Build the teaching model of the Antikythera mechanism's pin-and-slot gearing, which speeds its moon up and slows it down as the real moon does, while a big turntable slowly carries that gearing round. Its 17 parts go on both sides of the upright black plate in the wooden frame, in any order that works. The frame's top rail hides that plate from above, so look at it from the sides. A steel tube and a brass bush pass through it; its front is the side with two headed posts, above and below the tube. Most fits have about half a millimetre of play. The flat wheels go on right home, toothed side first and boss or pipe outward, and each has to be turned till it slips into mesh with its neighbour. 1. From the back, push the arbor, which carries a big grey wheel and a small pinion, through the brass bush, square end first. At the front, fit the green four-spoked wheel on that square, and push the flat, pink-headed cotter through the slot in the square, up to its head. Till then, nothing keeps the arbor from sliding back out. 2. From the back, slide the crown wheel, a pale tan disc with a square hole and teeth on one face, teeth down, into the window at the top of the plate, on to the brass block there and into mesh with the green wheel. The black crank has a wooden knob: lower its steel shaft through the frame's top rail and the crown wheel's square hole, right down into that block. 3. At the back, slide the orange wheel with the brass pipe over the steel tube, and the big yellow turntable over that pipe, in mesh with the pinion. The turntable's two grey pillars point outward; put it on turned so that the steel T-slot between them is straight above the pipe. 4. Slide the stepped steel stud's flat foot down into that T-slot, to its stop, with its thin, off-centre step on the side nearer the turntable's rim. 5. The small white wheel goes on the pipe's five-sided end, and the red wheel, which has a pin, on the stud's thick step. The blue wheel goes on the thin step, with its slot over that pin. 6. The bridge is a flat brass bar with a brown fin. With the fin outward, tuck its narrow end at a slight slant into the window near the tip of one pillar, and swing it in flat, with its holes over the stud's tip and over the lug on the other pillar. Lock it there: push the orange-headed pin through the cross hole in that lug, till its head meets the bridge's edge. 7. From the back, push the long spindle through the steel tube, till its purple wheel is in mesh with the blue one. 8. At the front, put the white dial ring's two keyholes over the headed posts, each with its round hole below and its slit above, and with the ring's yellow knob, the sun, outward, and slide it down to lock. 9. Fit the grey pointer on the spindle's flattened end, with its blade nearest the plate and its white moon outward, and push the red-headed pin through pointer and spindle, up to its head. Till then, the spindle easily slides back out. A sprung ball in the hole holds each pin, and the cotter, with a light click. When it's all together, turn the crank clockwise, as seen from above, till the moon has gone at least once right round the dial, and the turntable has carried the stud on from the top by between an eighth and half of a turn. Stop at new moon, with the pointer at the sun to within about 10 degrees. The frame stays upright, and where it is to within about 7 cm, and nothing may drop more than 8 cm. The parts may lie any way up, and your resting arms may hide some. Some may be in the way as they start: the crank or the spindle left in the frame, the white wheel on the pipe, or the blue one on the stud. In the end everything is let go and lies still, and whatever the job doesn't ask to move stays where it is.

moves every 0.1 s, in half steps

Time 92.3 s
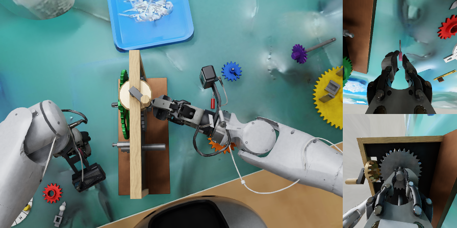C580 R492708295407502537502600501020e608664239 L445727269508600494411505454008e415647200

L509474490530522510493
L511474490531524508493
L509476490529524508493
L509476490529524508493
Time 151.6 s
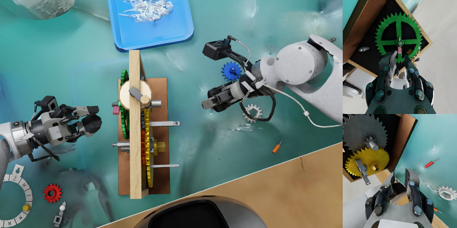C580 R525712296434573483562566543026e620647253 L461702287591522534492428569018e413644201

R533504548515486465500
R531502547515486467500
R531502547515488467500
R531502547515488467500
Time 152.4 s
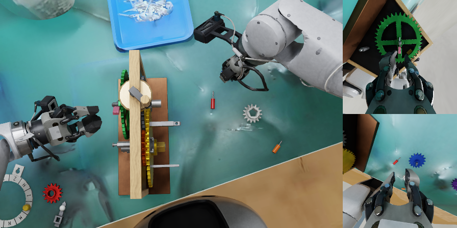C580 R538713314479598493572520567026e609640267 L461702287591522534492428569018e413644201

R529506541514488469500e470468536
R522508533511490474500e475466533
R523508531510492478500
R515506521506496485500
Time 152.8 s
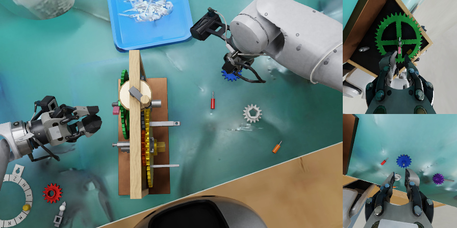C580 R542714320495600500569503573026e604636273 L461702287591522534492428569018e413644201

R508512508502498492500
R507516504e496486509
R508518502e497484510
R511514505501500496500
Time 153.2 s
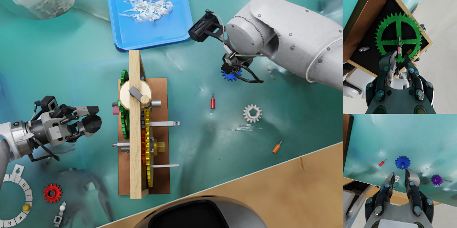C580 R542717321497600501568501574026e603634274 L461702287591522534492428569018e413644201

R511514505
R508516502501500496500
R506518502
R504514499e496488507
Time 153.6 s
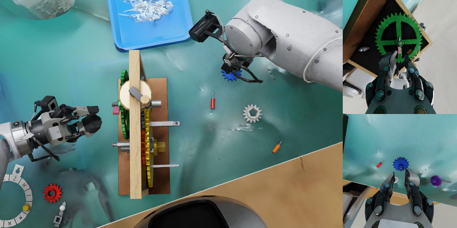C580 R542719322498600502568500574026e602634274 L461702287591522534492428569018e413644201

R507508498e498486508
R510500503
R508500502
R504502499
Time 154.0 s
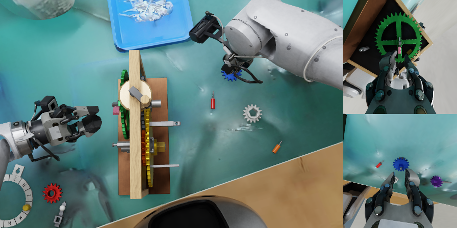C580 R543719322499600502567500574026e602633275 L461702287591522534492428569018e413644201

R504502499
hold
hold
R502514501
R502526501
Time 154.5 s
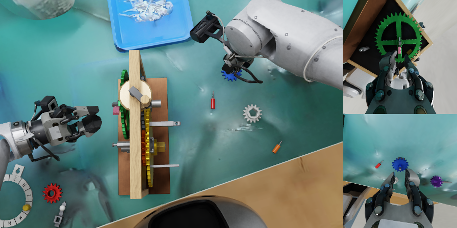C580 R543720322499600502568499573026e602633275 L461702287591522534492428569018e413644201

R502530499501500498500
R501520496
R501516498
R500516500
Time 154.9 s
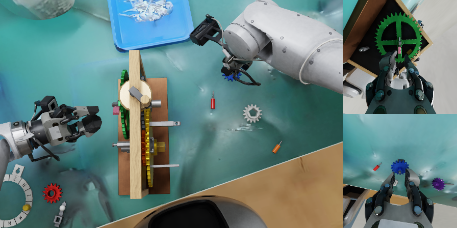C580 R543724322500600502568499573026e600634275 L461702287591522534492428569018e413644201

R501516498e490494506
R501516498e492494506
R501512502501500498500
R499510502
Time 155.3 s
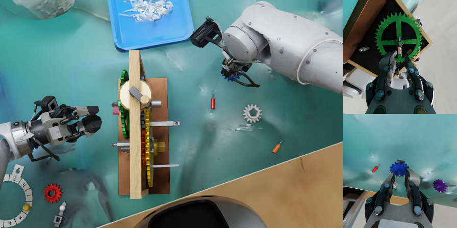C580 R544727322500600502568498573026e599634276 L461702287591522534492428569018e413644201

R498508499
R501506498498500499474
R501504498498500499474
R499504498500500500485
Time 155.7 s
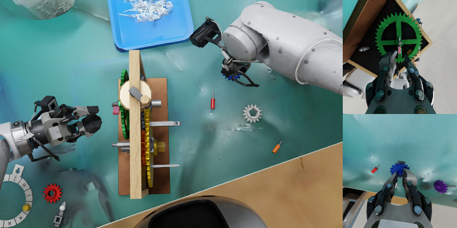C580 R544727322500600502569499573013e599634276 L461702287591522534492428569018e413644201

R499502498500500500487
R499502498500500500487
R501502498500500500487
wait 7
R501492498
R501482498
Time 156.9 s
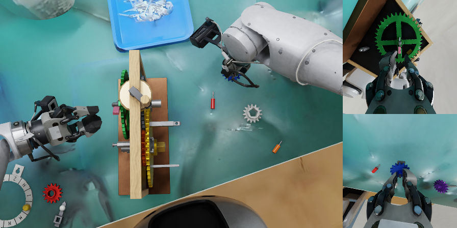C580 R544727321500600502569499573013e599634276 L461702287591522534492428569018e413644201

R499470502
R497462505
R496460507
R496462507
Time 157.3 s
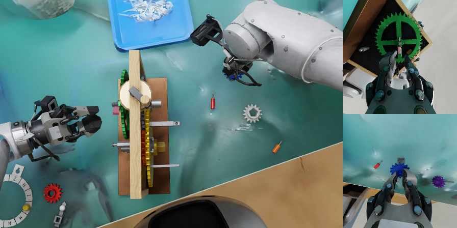C580 R544721321501600501568499573013e601631276 L461702287591522534492428569018e413644201

R510466511
R524468512
R549482517500504500490e532474498
R565494521e536476495
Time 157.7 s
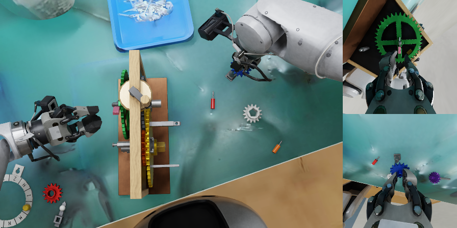C580 R550718323500600501569499572013e606629275 L461702287591522534492428569018e413644201

R559500520
R547520502502516501490
R537540485501526502490
R528534480498518499490
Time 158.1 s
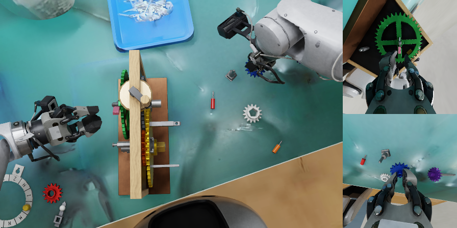C580 R559723322500600502577499564013e611629273 L461702287591522534492428569018e413644201

R521530491498508499490
R518532503500506500490
R522536502500506500490
R511522499
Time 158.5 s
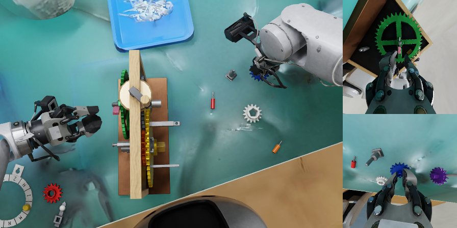C580 R563729322500600502579498561013e611631272 L461702287591522534492428569018e413644201

R502518499
R500520500
R498522499
R498518499
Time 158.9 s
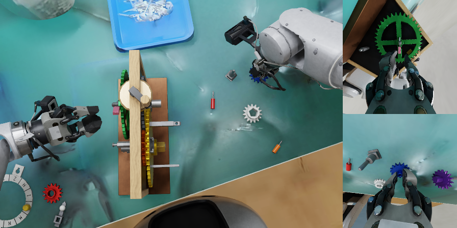C580 R563733322500600502580499561013e610632271 L461702287591522534492428569018e413644201

R498510501
R500508500
R499510502
R500510500
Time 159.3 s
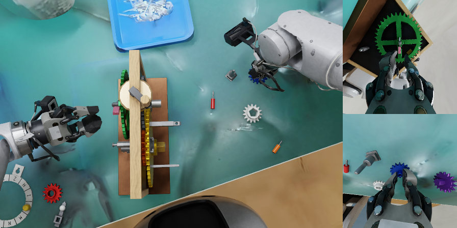C580 R563735322500600502580499561013e609633271 L461702287591522534492428569018e413644201

R498508501
R498510501
R498506501
R500504500
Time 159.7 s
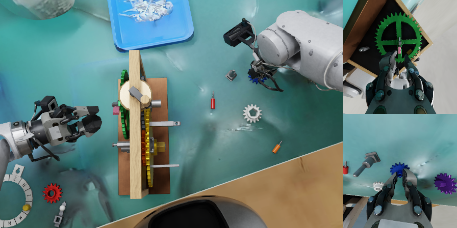C580 R563736322500600502580499561013e609634272 L461702287591522534492428569018e413644201

R500504500
R500504500
R500504500
R500504500
R500504500
R500504500
R500504500
R500504500
R500504500
R500504500
R500504500
R500504500500500500514
R500502500500500500509
R501502498500500500507
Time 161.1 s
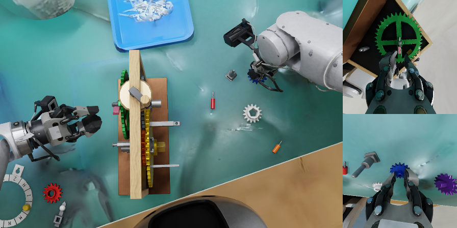C580 R563736322500600502580499561022e609634272 L461702287591522534492428569018e413644201

hold
R499474502
R499450502
R469430506505492505500
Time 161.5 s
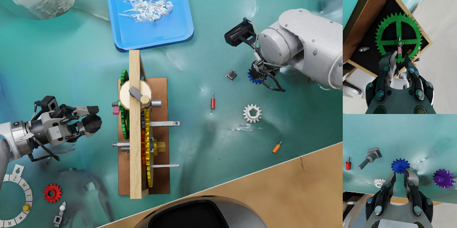C580 R563731321500600501579499561022e611632272 L461702287591522534492428569018e413644201

R441426505510484509500
R429448504512482511500
R439472503510486509500
R451486499508488508500
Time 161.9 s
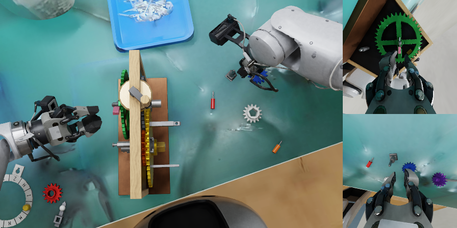C580 R551723321494600508572499569022e611630272 L461702287591522534492428569018e413644201

R457486499507490506500
R467490500505492505500
R479500503503494503507e494512498
R491508504502496501507e493516496
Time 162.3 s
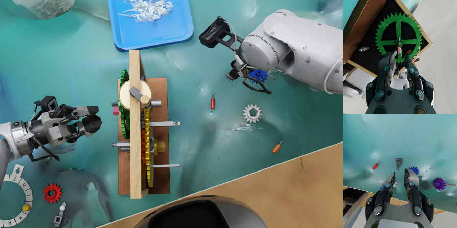C580 R546723321491599510569499573026e610631272 L461702287591522534492428569018e413644201

R494514500
R494512500
R493510502
R495510503
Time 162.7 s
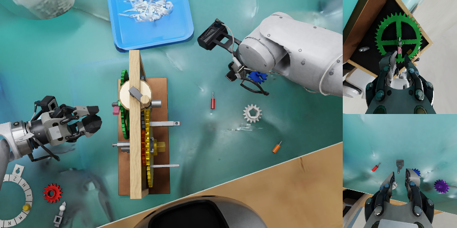C580 R545725321491599510569499573028e609633272 L461702287591522534492428569018e413644201

R495512503
R498508501
hold
hold
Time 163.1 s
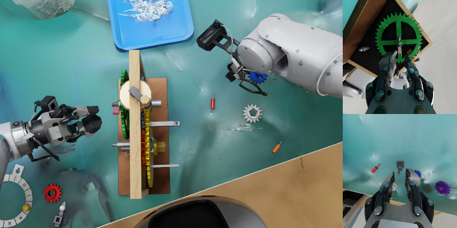C580 R545727321491599510569499573028e608633272 L461702287591522534492428569018e413644201

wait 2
R499512502
R497522503
R498526499499498502500
R498516499
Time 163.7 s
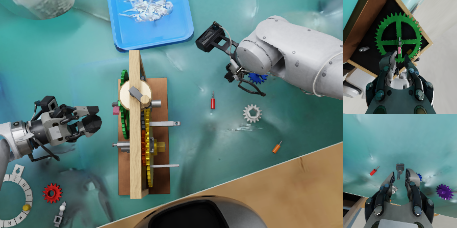C580 R545730322490599510568499573028e607635272 L461702287591522534492428569018e413644201

R502514501
R500514500
R499514498
R498514499
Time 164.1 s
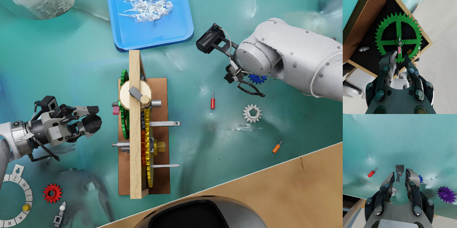C580 R545733322490599510568500573028e606636272 L461702287591522534492428569018e413644201

R498512499
R500510500
R500508500
R500506500500500500471
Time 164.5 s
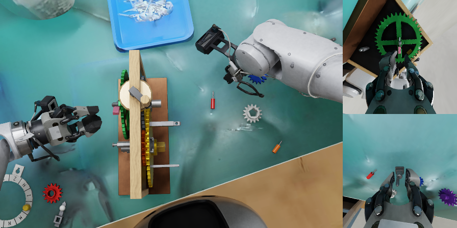C580 R544734322490599510568500573023e605636272 L461702287591522534492428569018e413644201

R501502498500498500471
R501500498500498500483
R501502498501500498485
R500502500501500498485
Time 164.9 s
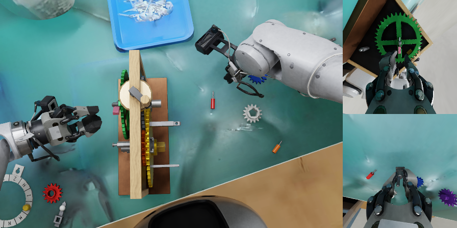C580 R544734322490599511568499574015e605637272 L461702287591522534492428569018e413644201

R500502500500500500485
hold
hold
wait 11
R503476497
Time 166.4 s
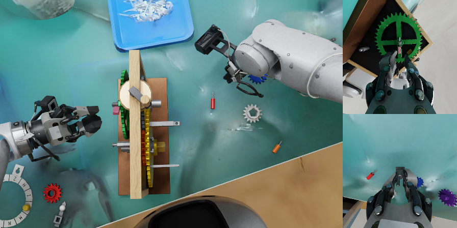C580 R544734322490599510568499574015e606636272 L461702287591522534492428569018e413644201

R503452497
R484432490495506513490
R466426479491512527490
R464438470489514532490
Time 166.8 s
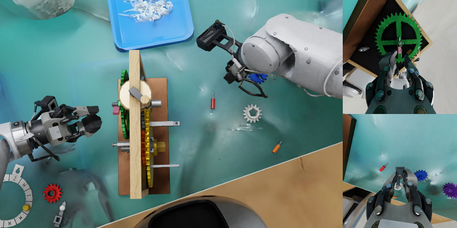C580 R541723317479598505571511570015e612633270 L461702287591522534492428569018e413644201

R468450465487514534490
R469460461485514533490
R468462463487514532490
R468464463487512532490
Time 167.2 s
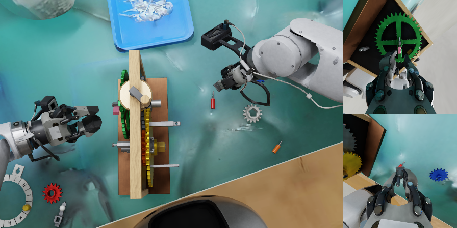C580 R534716309457590499572535560015e620633265 L461702287591522534492428569018e413644201

R471464461487512532490e534512465
R474464464487514534490e534512464
R475464462485514533490
R479466461486514531490
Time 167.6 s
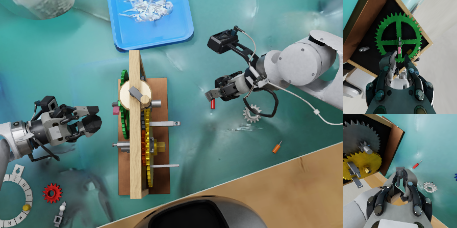C580 R528709301437577495566557549015e626634259 L461702287591522534492428569018e413644201

R479464463486514531490
R482464464486514531490
R482464464487514532490
R485466463487512532490
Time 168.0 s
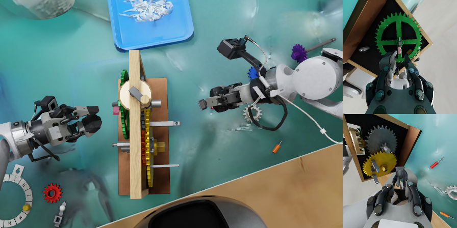C580 R524702293420560496555576536015e631634253 L461702287591522534492428569018e413644201

R487466463486512531490
R486466465486514531490
R486466465486514531490
R483466462485512533490
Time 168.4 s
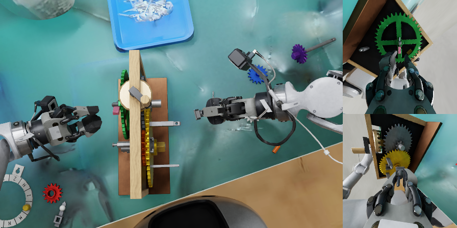C580 R520695286408539499538590523015e635633248 L461702287591522534492428569018e413644201

R481466462486512531490
R475466460486512531490
R472466457485512533490e503524472
R458468454486512531490e494534474
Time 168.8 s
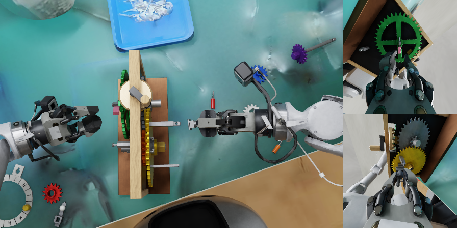C580 R515689279402518505518598511015e636636244 L461702287591522534492428569018e413644201

R448468453486512529490
R456474464490506522490
R456486470492504514490
R454490478495504511490
